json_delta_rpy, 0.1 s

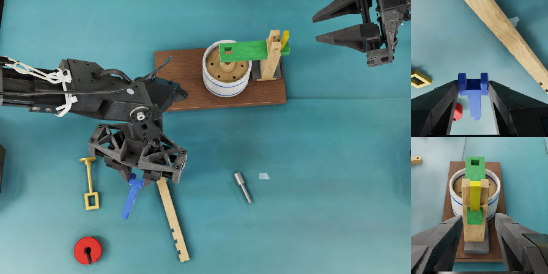R 213 -184 178, -6 93 -35, 100 8 3, 25. L -13 121 62, -34 10 -94, -31 -95 1, 25. Camera -157 4 837, 27 0 -96, 0 -100 0

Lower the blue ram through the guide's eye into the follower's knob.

{"right": {"position": {"x": -9.0, "y": 6.3, "z": 5.1}, "rotation": {"roll": -2.3, "pitch": -6.9, "yaw": -0.7}, "grip": 0.40}, "left": {"position": {"x": 9.2, "y": -5.1, "z": 5.7}, "rotation": {"roll": -3.7, "pitch": -5.3, "yaw": -2.6}, "grip": 0.00}}
